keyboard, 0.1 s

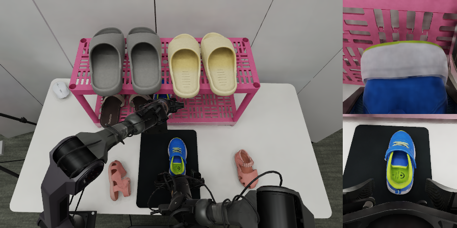R 35 798 169, -2 80 60, 100 0 5, 96. L -21 738 428, 9 79 60, -99 12 -1, 57. Camera 866, 1 89 46, 100 -1 0

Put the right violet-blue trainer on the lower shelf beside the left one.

R> f6 w5 L> x40
